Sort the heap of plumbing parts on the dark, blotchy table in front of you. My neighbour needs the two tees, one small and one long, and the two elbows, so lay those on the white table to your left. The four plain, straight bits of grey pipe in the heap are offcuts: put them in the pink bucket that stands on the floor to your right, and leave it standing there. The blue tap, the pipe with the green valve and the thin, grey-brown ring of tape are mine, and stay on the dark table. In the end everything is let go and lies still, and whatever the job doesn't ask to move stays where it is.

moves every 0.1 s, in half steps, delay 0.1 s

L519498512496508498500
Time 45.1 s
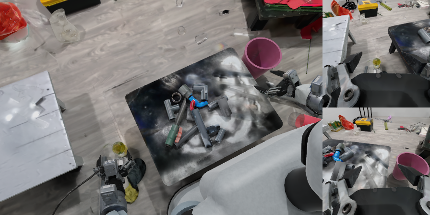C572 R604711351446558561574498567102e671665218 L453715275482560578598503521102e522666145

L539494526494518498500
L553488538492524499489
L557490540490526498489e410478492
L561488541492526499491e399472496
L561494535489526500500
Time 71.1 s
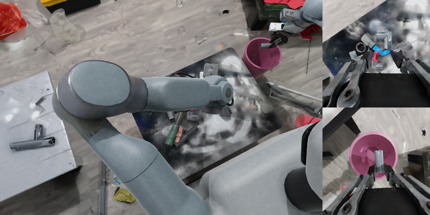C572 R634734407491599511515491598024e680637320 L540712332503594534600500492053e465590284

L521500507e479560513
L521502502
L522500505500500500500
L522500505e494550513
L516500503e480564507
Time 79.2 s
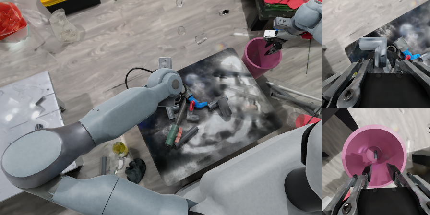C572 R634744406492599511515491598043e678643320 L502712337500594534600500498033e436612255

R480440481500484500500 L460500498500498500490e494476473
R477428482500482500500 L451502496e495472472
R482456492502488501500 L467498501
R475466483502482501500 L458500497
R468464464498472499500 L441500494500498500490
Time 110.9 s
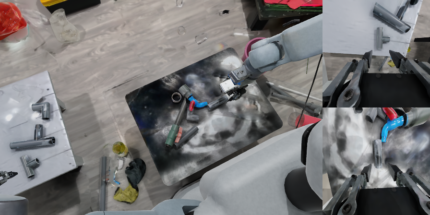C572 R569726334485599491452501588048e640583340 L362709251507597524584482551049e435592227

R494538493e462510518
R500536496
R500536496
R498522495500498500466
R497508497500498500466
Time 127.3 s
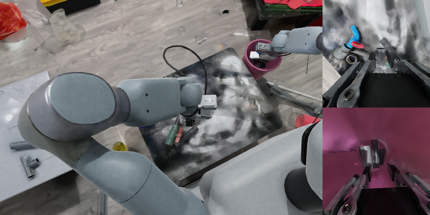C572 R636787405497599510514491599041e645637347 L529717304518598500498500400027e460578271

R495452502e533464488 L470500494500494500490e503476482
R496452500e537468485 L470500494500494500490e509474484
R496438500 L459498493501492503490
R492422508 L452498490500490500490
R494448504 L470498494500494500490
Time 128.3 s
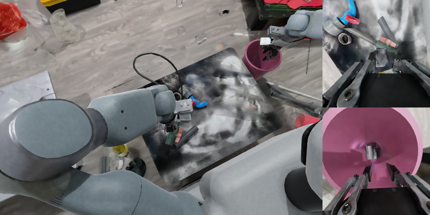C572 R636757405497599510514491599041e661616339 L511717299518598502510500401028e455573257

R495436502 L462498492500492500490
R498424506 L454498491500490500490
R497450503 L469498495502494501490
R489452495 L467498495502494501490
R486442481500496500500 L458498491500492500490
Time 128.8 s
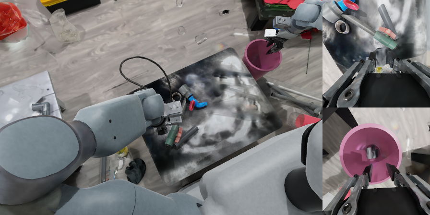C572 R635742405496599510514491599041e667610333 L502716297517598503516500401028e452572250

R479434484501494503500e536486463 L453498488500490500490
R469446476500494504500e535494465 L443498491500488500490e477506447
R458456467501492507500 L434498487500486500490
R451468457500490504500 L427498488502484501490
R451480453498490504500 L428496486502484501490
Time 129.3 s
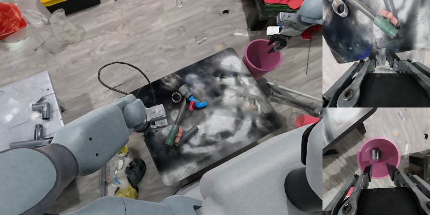C572 R629730398494599509509491599041e675607326 L489716293517598504525500403028e447573238

R448488449498488504500 L428496486500484500490
R450494448500488504500 L428496486500484500490
R450496448499488506500 L425496487502484501490e486512442
R452496449498488506500 L426496485502486501490e488514442
R452494451498488504500 L428496486502486501490
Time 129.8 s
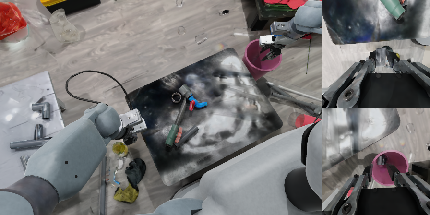C572 R616727385489599507499493600041e679608322 L471716288517598507537500407028e444575224

R452494451498488504500 L425496487501484503490
R452494449498488504507 L425498487499484502490
R452494451500488504507 L426498485500486500490
R450494450500488504500 L424496485502486501490e495516456
R452494451498488504500 L424496485502484501490e494518458
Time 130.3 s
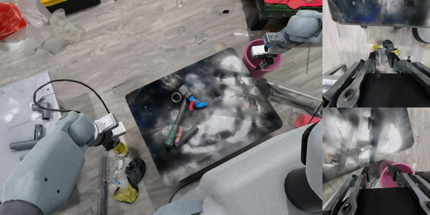C572 R604726372485599504488494599047e679608321 L454715284516598508548500412028e443576215

R450494450498488504500 L425496487502484501490
R452496451498488504500 L423496486501486503490
R450496448498488504500 L424496485499486502490
R452496449498488504500e479480517 L424496485500484500490
R451496446497486503500e475476522 L423496486502484501490e495518476
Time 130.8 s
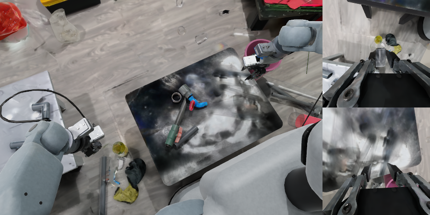C572 R592725359481598501479495598047e677607323 L436715280514598510559500419028e442579208

R454496450497486501500 L424496485502484501490e495518476
R452496449498488504500 L424496485502484501490
R453496447498488504500 L424496485501486503490
R453496447497488503500e465476526 L424496485501486503490
R452496449497488503500e457472529 L427496484500484500490
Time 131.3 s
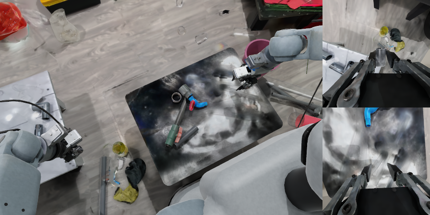C572 R579723346478597497468496595047e671603328 L418714275512598512568500427028e441583204

R456496451499486502500 L425498481500484500490
R455496448499486502500 L423500482500486500490
R453496447497488503500 L427510484500486500490e485534494
R453496447497488503500e445476531 L428518486501484503490e483540495
R452496449497488503500e436470531 L448538490501488503490
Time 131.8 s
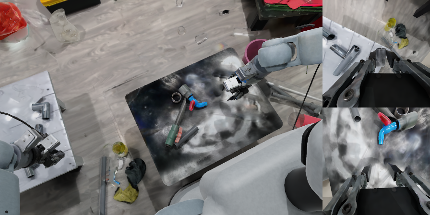C572 R567722333476597492459497591047e661598335 L401716271512598514577500436028e438589204

R454496450497486501500 L466554494500494500490
R453498452499486502500 L485562495
R452498449498486504500 L490560498
R453496447497488503500e430476522 L496546500
R453496447497488503500e421468521 L497534501
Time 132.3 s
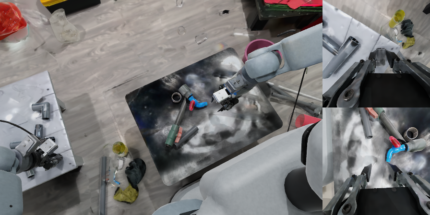C572 R555721319475596486449499586047e646594342 L395729269511598514580500439028e434598207

R455496452499486502500 L497516503501500503523
R453494452497488503500 L497504503502500501523
R452496449497488503500 L499498502502500501518
R453496452497488503500e420480509 L497498501500500500505
R460498461497490501500e423470502 L494478498
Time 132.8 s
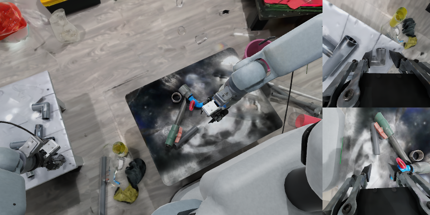C572 R543719306474595480440500580047e630591347 L395732270511598514579500439049e434600207

R470498478502492501500 L493456495
R477498483501494503500 L491436496501500503509e513480464
R481498483e461480494 L492430494502500501509e515476465
R486500487499498502500e458474491 L494444499503498499507
R490500498502496501500 L494448498502500501528
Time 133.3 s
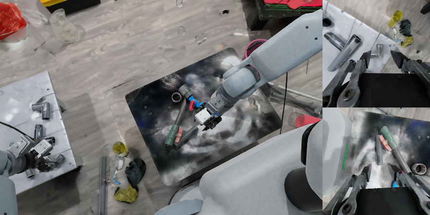C572 R537719299474594478435501576047e616586347 L394720268511598514580500439057e436595202

R490500498 L497448497500500500526
R490498493 L496450498500500500517
R490498493500498500500e473482491 L496460500502500501505
R495500496e472480488 L498476499
R498502506 L498482499500500500517
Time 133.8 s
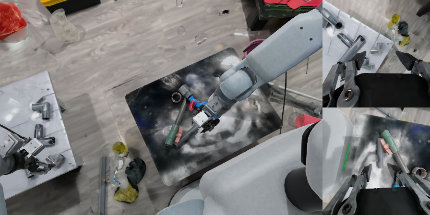C572 R535719297475594477434501575047e611583345 L393709267510598515580501440083e439590200

R498502506 L501480498500500500517
R498500504 L498478499500500500512
L498482499
Re492490494 L497486501
Re490488493 L497484501
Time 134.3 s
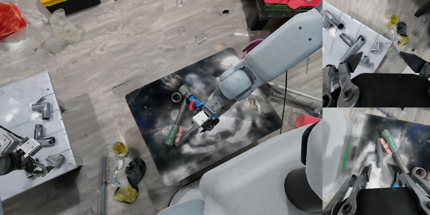C572 R535719297475594477434501575047e609582345 L393705267511598514579500439100e440588200

L498484499
L498486499
L497490501
L499494502
Le499504491
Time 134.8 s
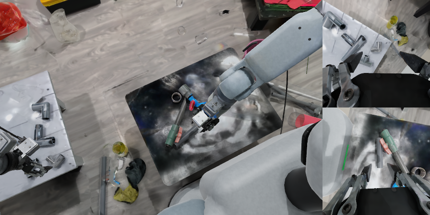C572 R535719297475594477434501575047e608581344 L392703266511598514580500439100e440587199

Le499506491
hold
hold
hold
R491522496500504500500
R483546493500506500500
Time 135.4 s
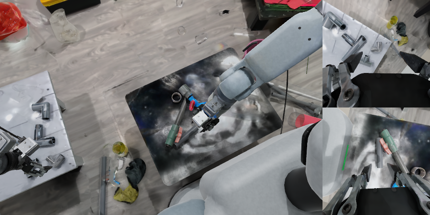C572 R534719298474594478434500576047e607582344 L392703266511598514580500439100e440587199

R487552486
R489548484
R490540487e485552520
R494536489e492550518
R492532488
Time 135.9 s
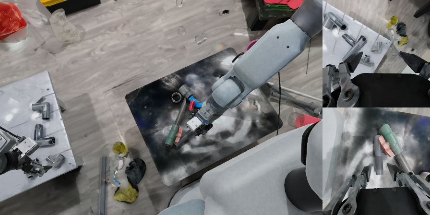C572 R531730296474594478436500577047e600592348 L392702267511598514580500439100e440587198

R491532490
R495520491498500499466
R500508496498500499466
R501502498500500500476
R502500496500500500489
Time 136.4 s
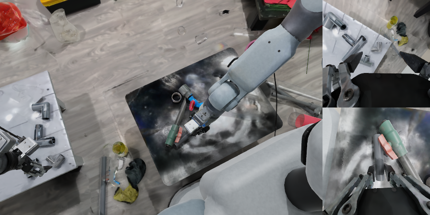C572 R529735295474594478436500577025e597597350 L392702267511598514580500439100e440588198

R502500496500500500489
R502500494498500499489
hold
hold
hold
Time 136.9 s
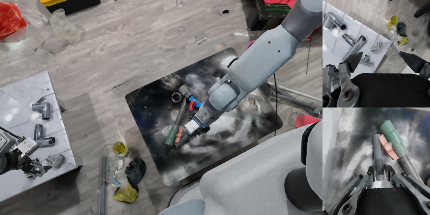C572 R530735294474594478436501577025e598597350 L392702267511598514580500439100e440588198

hold
R511500496
R522498490
R527498488
R524496491e520502504
R518496495e516500503
R511484496
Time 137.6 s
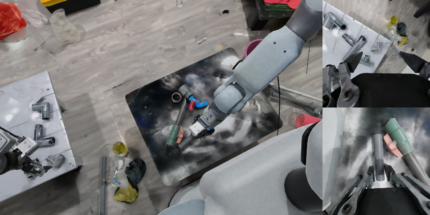C572 R534735292475594478436501577025e601598350 L392702267511598514580500439100e440588198

R506474496
R501480503
R499492502
hold
hold
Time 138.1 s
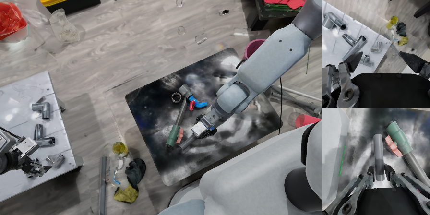C572 R536731291474594477436501577025e604594350 L392702267511598514580500439100e440588198

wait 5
R499470502
R500440500
R509430515502502501490
R523434527503506499490
R536462544503510499490e554444471
R544488549503510497490e546458474
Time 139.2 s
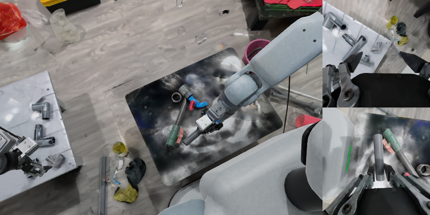C572 R539718295474594479439501579025e614584346 L392702267511598514580500439100e440588198

R553502553504512495490
R550502552504512495490
R550502550502512494490
R550502552502512496490
R551502554502512496490
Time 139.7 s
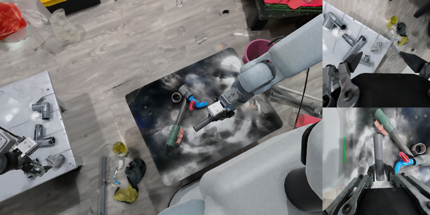C572 R551718308476596484447501585025e627578341 L392702267511598514580500439100e440588198

R548502556502512496490e538480477
R548502556503512497490e534480477
R549502558504514495490
R551502554502514494490
R550502556502512494490
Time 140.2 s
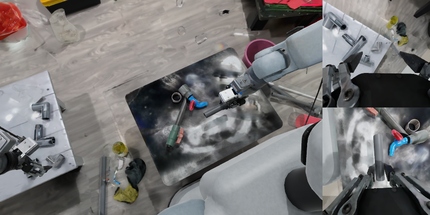C572 R564718321478597489456501590025e638575335 L392702267511598514580500439100e440588198

R548502556502512496490
R547502557502512496490
R550502556502512494490
R549500558502512494490
R548500556502514496490
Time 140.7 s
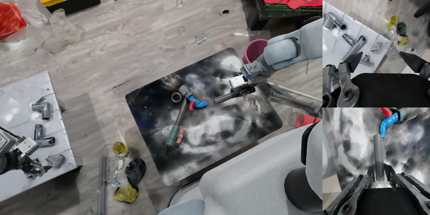C572 R577719335482598492465501594025e645573331 L392702267511598514580500439100e440588198

R549502558503514497490e535506485
R550502556502512496490
R550502556502512496490
R549500558502512494490
R550502556502512494490
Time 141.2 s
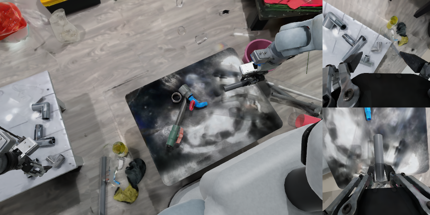C572 R589719348485599495475501597025e652574327 L392702267511598514580500439100e440588198

R549502558502512496490e534520491
R552502557502512496490e541526491
R549500558502514496490
R549500558502514494490
R552502557502512494490
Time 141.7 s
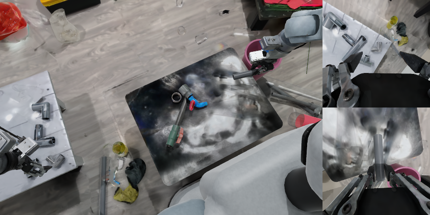C572 R602720362488599497486501599025e658577326 L392702267511598514580500439100e440588198

R551502554500512496490e524524500
R553504553500512496490e528530501
R548502556502514496490
R550502556501512494490
R551504554501512494490
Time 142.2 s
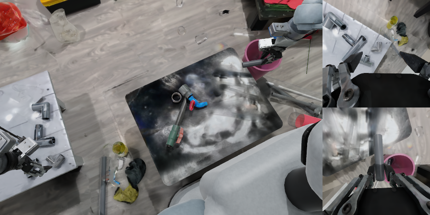C572 R614720376492600499496501600025e661581326 L392702267511598514580500439100e440588198

R550504556501512494490e511526509
R550504556500512496490e514530508
R548508556502512496490
R548510556502512496490
R528508532499506497490
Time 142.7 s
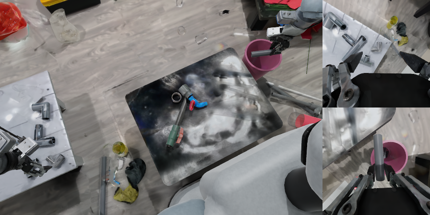C572 R627721389497600500507501600025e662586329 L392702267511598514580500439100e440588198

R527512529499506497490
R526514531499506497490e498524514
R524512526e502520510
R514512517501504498490
R513516516
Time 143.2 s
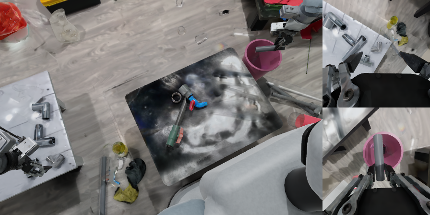C572 R633724396499600499512501599025e661591332 L392702267511598514580500439100e440588198

R509512510
R505512509500502500490
R502514510
R505514509501502498490
R502508505
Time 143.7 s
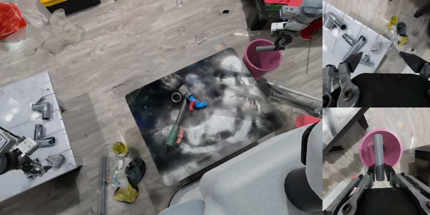C572 R636727398499600499514501599025e660593334 L392702267511598514580500439100e440588198

R501508503
R501510503
R499512502
R498514504
R499512502
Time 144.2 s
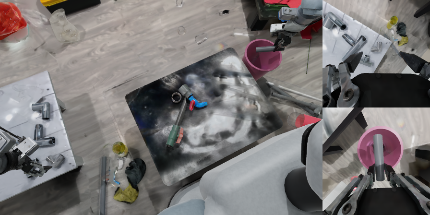C572 R636730399500600500514500599025e659594335 L392702267511598514580500439100e440588198

R497506501
hold
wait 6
R501524507
R502550512
R505568504
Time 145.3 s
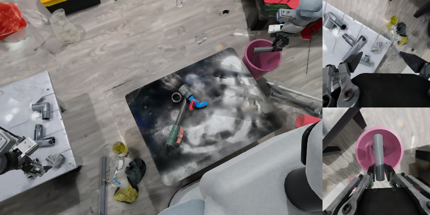C572 R636734400500600500514500599025e657597337 L392702267511598514580500439100e440588198

R504572502
R503574499
R503574497e489556519
R504574495e491558516
R503572497
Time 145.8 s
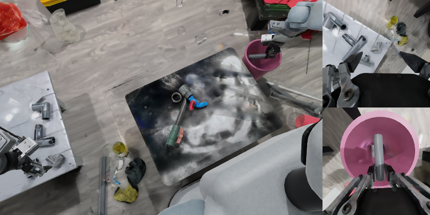C572 R636752401500600500514500599025e653609343 L392702267511598514580500439100e440588198

R505572498
R503572499
R505544498
R505538498e497536503
R501540503
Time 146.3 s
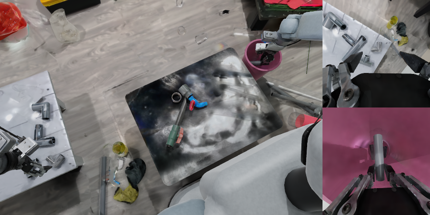C572 R636767401500600500514500599025e648620347 L392702267511598514580500439100e440588198

R502534496
R503526499
R501524503
R503516499
R503514499
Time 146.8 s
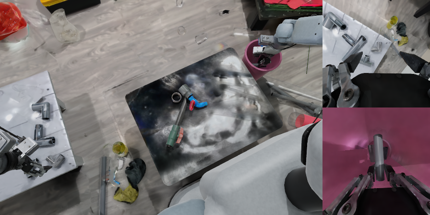C572 R636775401500600500514500599025e647627348 L392702267511598514580500439100e440588198

R499516502
R500518500
R503510499
R503508499
R500510500
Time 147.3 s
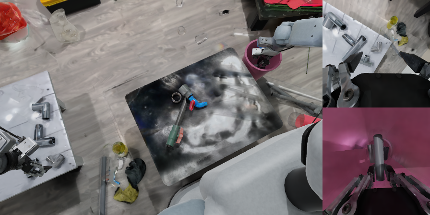C572 R636778401500600500514500599025e645630348 L392702267511598514580500439100e440588198

R500514500
R500514500
R502510501
R502504501
hold
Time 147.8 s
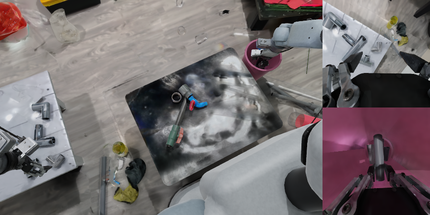C572 R636781401500600500514500599025e644632348 L392702267511598514580500439100e440588198

hold
hold
R501506498
R501510498
R501514498
R500508500
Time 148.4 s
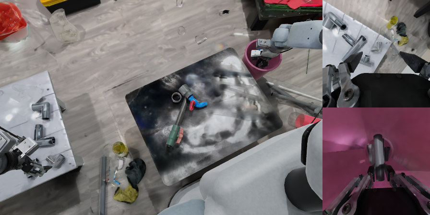C572 R636782400500600500514500599025e644633348 L392702267511598514580500439100e440588198

R500508500
R501510503
R502512501
R502508501
R500508500
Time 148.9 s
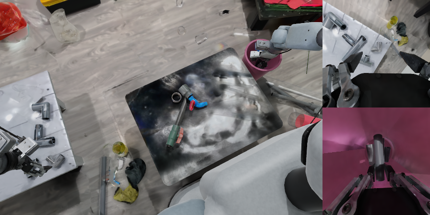C572 R636785401500600500514500599025e642635349 L392702267511598514580500439100e440588198

R500510500
R501514498
R503508499
R502508501
R501510503
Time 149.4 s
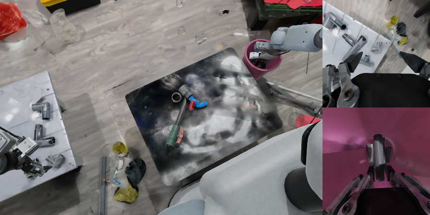C572 R636787400500600500514500599025e642638349 L392702267511598514580500439100e440588198

R501512498
R501508498
R500508500
R500510500
R501512498
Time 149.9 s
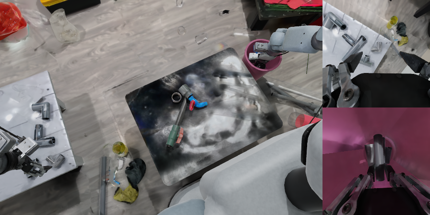C572 R636789401500600500514500599025e640640348 L392702267511598514580500439100e440588198

R503508499
R501510498
R501512498
R501514498
R503508499
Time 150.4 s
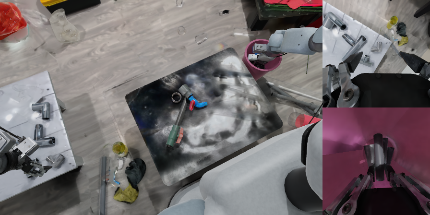C572 R636792401500600500514500599025e639642348 L392702267511598514580500439100e440588198

R503504499
hold
hold
R500500500
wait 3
R500500500500500500515
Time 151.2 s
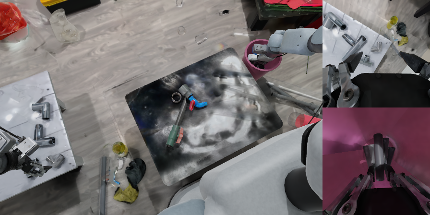C572 R636792401500600500514500599025e639643348 L392702267511598514580500439100e440588198

R500500500500500500515
R500500500500500500512
hold
hold
hold
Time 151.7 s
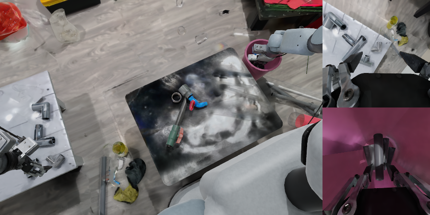C572 R636792401500600500514500599039e640642348 L392702267511598514580500439100e440588198

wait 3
R500470500
R500440500
R499406506
R495388502
R493378501e568410473
R491380501e570422463
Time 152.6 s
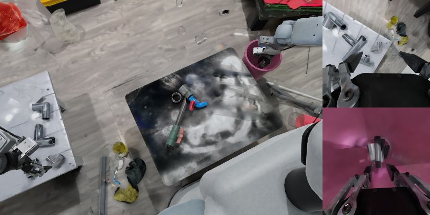C572 R638773400501600500514500599039e648626347 L392702267511598514580500439100e440588198

R483380504
R483378504
R490378502
R495380502
R492378503501500503520e551460452
